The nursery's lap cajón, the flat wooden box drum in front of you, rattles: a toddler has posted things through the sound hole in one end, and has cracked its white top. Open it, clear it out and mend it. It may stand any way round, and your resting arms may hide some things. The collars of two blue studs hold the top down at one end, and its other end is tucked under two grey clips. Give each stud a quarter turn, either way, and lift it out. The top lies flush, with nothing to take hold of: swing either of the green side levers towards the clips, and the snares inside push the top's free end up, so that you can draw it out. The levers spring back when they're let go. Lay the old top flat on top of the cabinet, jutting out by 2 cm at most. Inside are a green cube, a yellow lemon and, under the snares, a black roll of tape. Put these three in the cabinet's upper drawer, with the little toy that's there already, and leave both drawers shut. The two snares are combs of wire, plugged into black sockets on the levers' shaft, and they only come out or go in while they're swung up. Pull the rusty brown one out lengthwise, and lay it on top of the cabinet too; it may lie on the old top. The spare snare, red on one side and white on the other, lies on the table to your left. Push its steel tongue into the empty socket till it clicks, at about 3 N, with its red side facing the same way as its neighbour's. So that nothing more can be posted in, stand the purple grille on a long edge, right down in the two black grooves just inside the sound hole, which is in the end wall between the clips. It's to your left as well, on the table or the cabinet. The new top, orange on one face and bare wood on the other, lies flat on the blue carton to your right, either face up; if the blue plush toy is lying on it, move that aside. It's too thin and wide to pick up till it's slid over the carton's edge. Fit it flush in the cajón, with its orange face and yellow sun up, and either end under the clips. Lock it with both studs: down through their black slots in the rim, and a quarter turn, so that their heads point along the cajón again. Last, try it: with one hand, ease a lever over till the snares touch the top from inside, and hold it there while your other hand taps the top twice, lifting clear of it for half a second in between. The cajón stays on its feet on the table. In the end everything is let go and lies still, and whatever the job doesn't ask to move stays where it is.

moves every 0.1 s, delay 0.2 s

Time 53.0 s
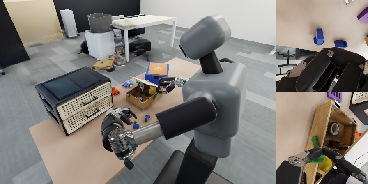C535 R531643449433574501430436531000e632641459 L495650392570571507503487599024e484597319

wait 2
L499500504502500502500e500501502
L498498515506500506500e499502506
L497494531512500510500e497505512
L496489545518501513500e497508518
L496483554524501516500e497508522
L497476561528500517500e497508525
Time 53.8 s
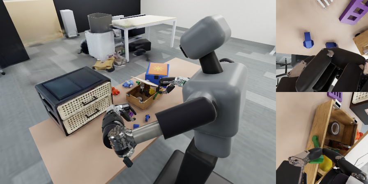C535 R531644450433574501430436531000e632641459 L493648403560578519506471596024e483598323

L501468562530501517500e498508527
L505461561532503517500e499507528
L508457555531504515500e499505527
L511457547529504513500e500504525
L512461537525504510500e501503521
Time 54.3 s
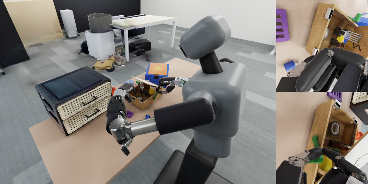C535 R531644450433574501430436531000e632641459 L494631434537570561525429566024e482602335

L511470526519504507500e501502516
L506482514511502505500e501501510
L502493505504501502500e501501504
L501499501
hold
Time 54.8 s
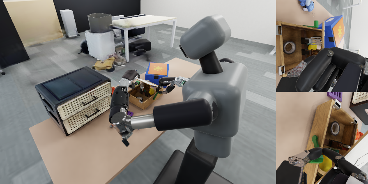C535 R531644450433574501430436531000e632641459 L498618446533554577537417542024e483603343

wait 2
L502503503500500500508
L503504506500500500508
L503504506500500500506
L502504505500500500505
L502504505500500500505
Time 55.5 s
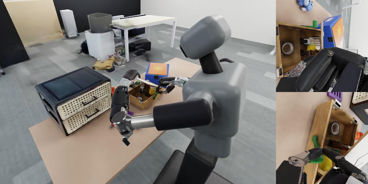C535 R531644450433574501430436531000e632641459 L499619448533553578537417541027e483604345

L502503505
L502503504
L502503504
L502503503
L502502503
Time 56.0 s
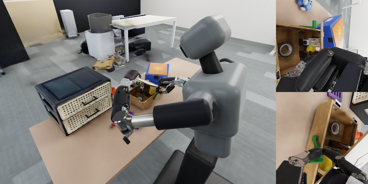C535 R531644450433574501430436531000e632641459 L500620450533553578537417541028e484605347

L501503503
L502503503
L502502503
L502502504
L501503504
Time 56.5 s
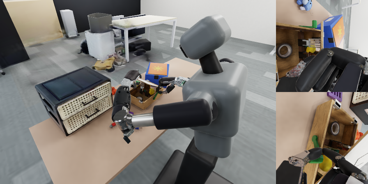C535 R531644450433574501430436531000e632641459 L500621451533553578537417541028e484606348

L501503503
L501502503
L502502503
L501502502
hold
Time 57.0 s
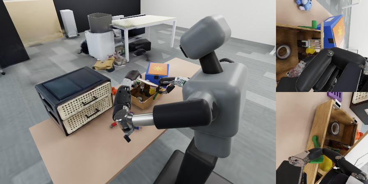C535 R531644450433574501430436531000e632641459 L501622453533553578537417541028e484606350

hold
hold
L501500500500500500469
L501500500500500500469
L500500500500500500494
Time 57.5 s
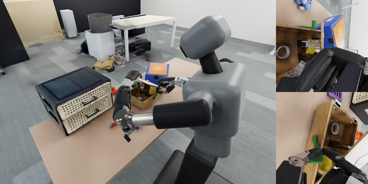C535 R531644450433574501430436531000e632641459 L501623453533553578537417541013e484606350

hold
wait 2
L498497496
L495494493
L492491492
L491488491
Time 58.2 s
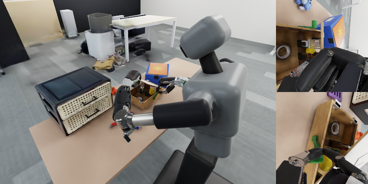C535 R531644450433574501430436531000e632641459 L500622452533553578537417541004e484605349

L494471494
L498455498
L500467501
L500489501
hold
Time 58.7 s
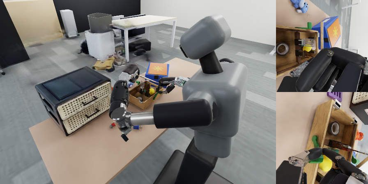C535 R531644450433574501430436531000e632641459 L498608449533553578537417541004e482600347

hold
L501493504
L502487507
L493470500
L483458492
L478452488
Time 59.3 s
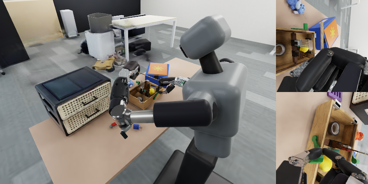C535 R531644450433574501430436531000e632641459 L498603450534554577537417542004e482597348

L480453488
L488472494
L496491499
hold
hold
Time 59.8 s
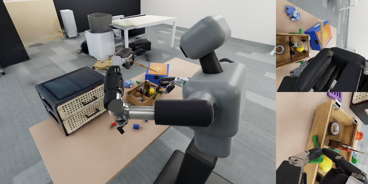C535 R531644450433574501430436531000e632641459 L491586446533553578537417541004e480590346

L499501501e500502500
L498503503501497500500e501506501
L495506506503492500500e502514501
L494509509506489499500e503521501
L491511510508486499500e505526501
L486511510509483499500e507531501
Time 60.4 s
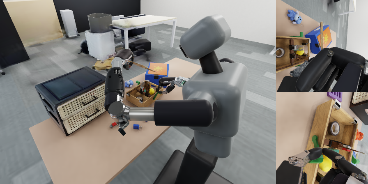C535 R531644450433574501430436531000e632641459 L489589449525550583533415541004e481595346

L481510507511480498500e510535500
L475508502513476498500e513537497
L468507496515473498500e516539495
L463506489516471497500e519539494
L459507479515469497500e522538493
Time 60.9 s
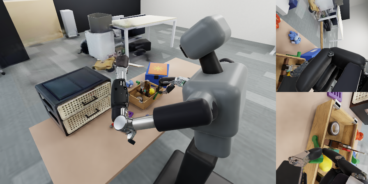C535 R531644450433574501430436531000e632641459 L478594452492533594518408534004e486610346

L457507470515467498500e524536491
L457508462514467499500e525533491
L460509456512468499500e526530491
L464510453511470500500e525525491
L471510454509473501500e523521492
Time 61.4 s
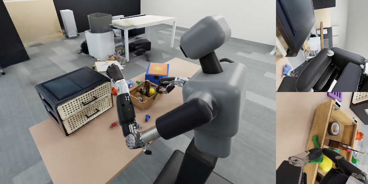C535 R531644450433574501430436531000e632641459 L456597438439509579502401513004e497629342

L478510458507477500500e519516493
L485507467505483500500e514511495
L492503480502490501500e508506497
L497500492501496501500e503502499
L499499498
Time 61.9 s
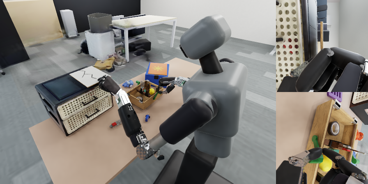C535 R531644450433574501430436531000e632641459 L443602417412500547501400501004e507638338

hold
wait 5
L500502500
L500503500
L499505500
L499505500
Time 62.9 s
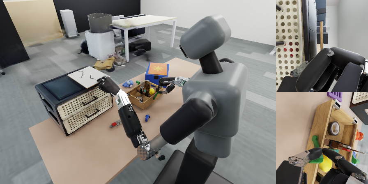C535 R531644450433574501430436531000e632641459 L443602416411499546501400500004e508639338

L500505500
L500504500
L500504501
L500505501
L500505500500501501500
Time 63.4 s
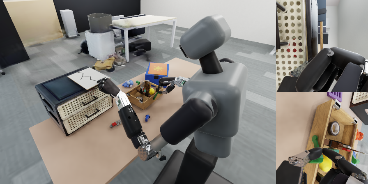C535 R531644450433574501430436531000e632641459 L443604416411499546501400500004e509639338

L500505500
L500505500
L500504501
L500504501
L500505500
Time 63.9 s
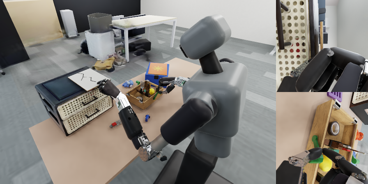C535 R531644450433574501430436531000e632641459 L443606416411498546502400500004e509640338

L500505500
L500505500
L500504501
L499505501499501501500
L500504501
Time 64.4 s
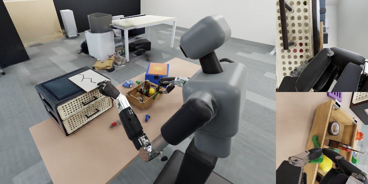C535 R531644450433574501430436531000e632641459 L443608416411497546503400499004e510640338

L500502500
hold
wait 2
L500501500500500499534
L500501500500500499534
L500500500500500500519
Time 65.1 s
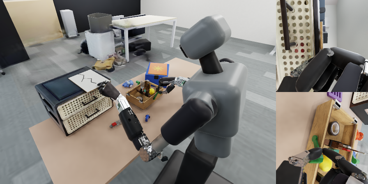C535 R531644450433574501430436531000e632641459 L443609416412498547503400500010e510640338

L500500500500500500506
L500500500500500500505
L500500500500500500505
L502500498
L504500497
L505499497
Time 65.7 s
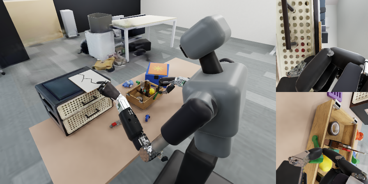C535 R531644450433574501430436531000e632641459 L443609416412498547503400500027e511640337

L505498497
L504498496
L504498497
L504499497
L504498498
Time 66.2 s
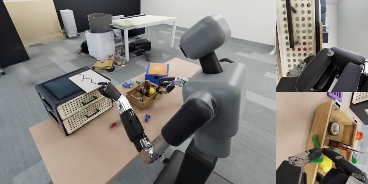C535 R531644450433574501430436531000e632641459 L445609415412498547502400500027e512641336

L503498498
L503498498
L504499497
L504498497
L503498497
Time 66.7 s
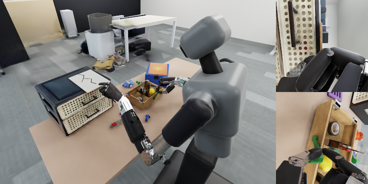C535 R531644450433574501430436531000e632641459 L446609414412498547502400500027e513641334

L503498498
L504498498
L503498498
L502499498
L501499499
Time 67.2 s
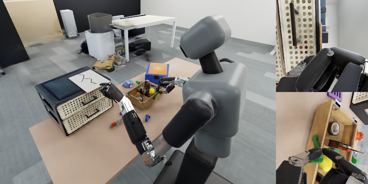C535 R531644450433574501430436531000e632641459 L448609412412498547502400500027e513642333

hold
L500498500
L500498500
L500498500
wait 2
L500499500500500500470
L500499500500500500470
L500500500500500500495
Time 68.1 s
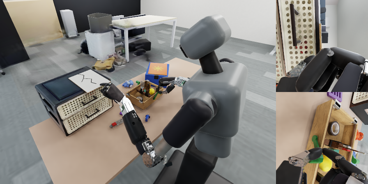C535 R531644450433574501430436531000e632641459 L448608412412498547503400500012e513642333

hold
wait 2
L497500503
L494500505
L493500506
L494501506
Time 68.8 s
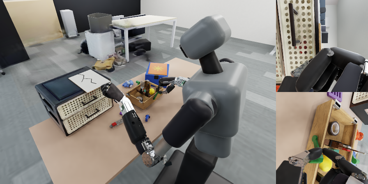C535 R531644450433574501430436531000e632641459 L447608413412497547503400500000e513641334

L495500505
L495500504
L496501504
L496501504
L496501504
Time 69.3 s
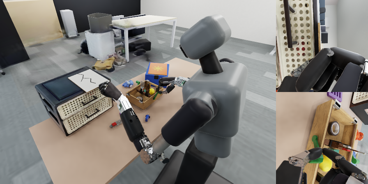C535 R531644450433574501430436531000e632641459 L445608415412497547503400500000e511641336

L497500503
L497500503
L497501503
L497501503
L497501503
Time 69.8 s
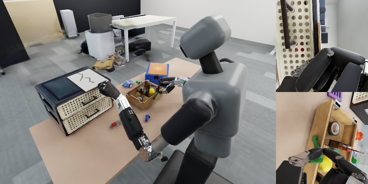C535 R531644450433574501430436531000e632641459 L443608417412497547503400500000e510640338

L497500503
L497500503
L497501503
L497501503
L497501503
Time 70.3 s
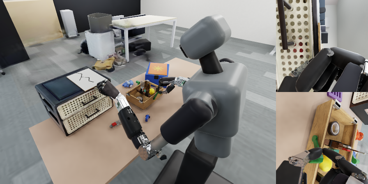C535 R531644450433574501430436531000e632641459 L442608418412497547503400500000e509639339

L498500502
hold
hold
hold
hold
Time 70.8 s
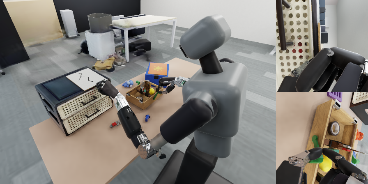C535 R531644450433574501430436531000e632641459 L441608419412497547503400500000e509639340

R500500499
R501501498
R501501498
R501500498
hold
hold
R500501499
R500502500
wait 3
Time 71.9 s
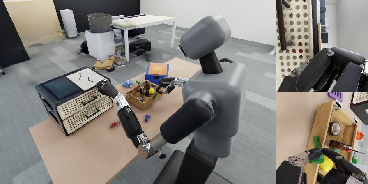C535 R532644449433574501430436531000e633641458 L441608419412497547503400500000e509639340

hold
L510487496
L519474491
L521463497
L519461506
L512473506
L504490501
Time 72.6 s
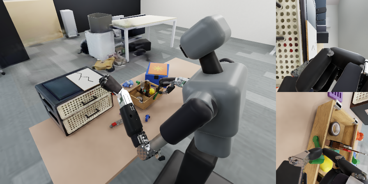C535 R532644449433574501430436531000e633641458 L448596418412499547501400501000e507638339

L500498499
L500498499
L501498499
L501498499e503502502
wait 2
L500501501e500500501
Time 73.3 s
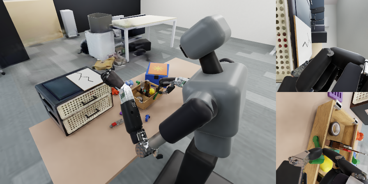C535 R532644449433574501430436531000e633641458 L449594419412498547503400500000e506637340

L502504505500502497500e500500502
L505509512500505493500e499499503
L507512517501508490500e498498504
L510516522500510488500e498498505
L513520525499512486500e497497506
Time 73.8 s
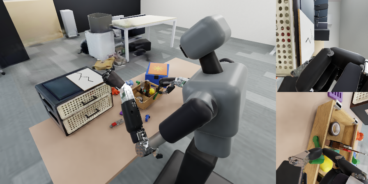C535 R532644449433574501430436531000e633641458 L451597423415505553493400499000e505637341

L518523528499513483500e497497506
L521526530499514481500e496496507
L525527531498515479500e496496507
L529529529497516478500e495495508
L533529528496516478500e495495508
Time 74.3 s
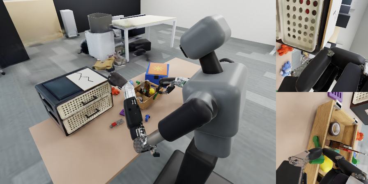C535 R532644449433574501430436531000e633641458 L461610438438532571460408507000e503635344

L535530526494516477500e495495508
L538529524494516477500e495494509
L539528520493515477500e496494509
L540527516492514477500e496494508
L540524512492513477500e496494508
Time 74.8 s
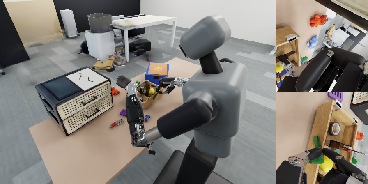C535 R532644449433574501430436531000e633641458 L480626450482559579430436532000e501632348

L538522509492513479500e496494508
L535520506492512480500e496495507
L533517504491510482500e497495507
L529514502492509484500e497495507
L526510501493508485500e498496506
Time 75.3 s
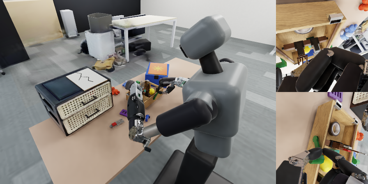C535 R532644449433574501430436531000e633641458 L498637454522569569421471554000e499629351

L522508499494506488500e498497505
L517506499495504490500e498497504
L512504500497503493500e499498503
L506502501499502497500e500499502
L503500501e500500502
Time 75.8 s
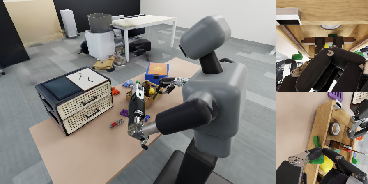C535 R532644449433574501430436531000e633641458 L510643453547568556424498565000e498627353

L502499501
L501499501
L501499501
L501498501
L501499501
L502501503500500500540
L504504504500500500540
L504505504500500500524
L503505504500500500508
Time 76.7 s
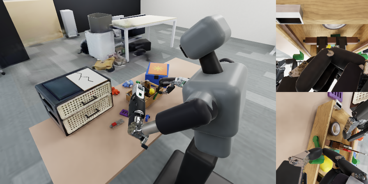C535 R532644449433574501430436531000e633641458 L511643454548568555425499566021e498627354

L503505504500500500505
L503504503
L502503503
L502503503
L502503502
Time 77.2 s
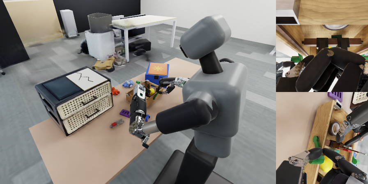C535 R532644449433574501430436531000e633641458 L513645456548568555425499566034e499628356

L502503502
L502503502
L502503502e497496502
L502503503e497496502
L500503502
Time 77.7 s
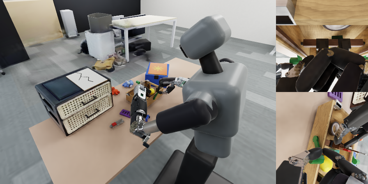C535 R532644449433574501430436531000e633641458 L514647457548568556425499566034e500628357

L501503502
L502503502
L502503502
L502503502
L501502501
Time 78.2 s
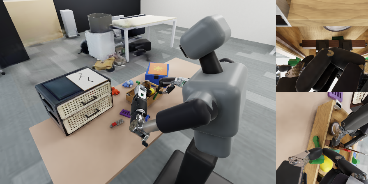C535 R532644449433574501430436531000e633641458 L515648458548568555425499566034e499628358

hold
hold
hold
L500500500500500500463
L500500500500500500463
L500500500500500500488
